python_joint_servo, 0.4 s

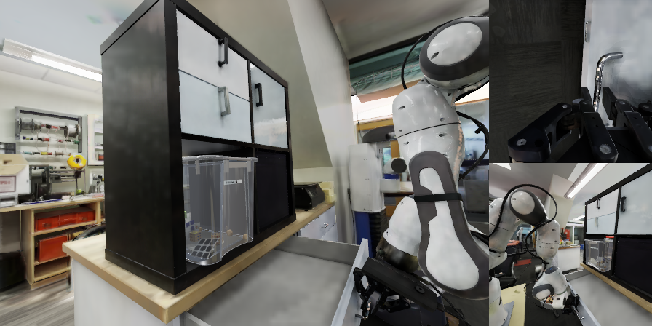R joints -19 32 1 -156 1 213 74, 435 -138 -111, 40 -12 -91, 91 -3 41, 21. Camera 376 518 284, 57 -82 4, -82 -57 -6
arm.servo_j([-0.331, 0.561, 0.023, -2.722, 0.013, 3.725, 1.289])
arm.gripper.move(0.021)

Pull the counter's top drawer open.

arm.servo_j([-0.326, 0.550, 0.018, -2.723, 0.019, 3.725, 1.283])
arm.gripper.move(0.020)
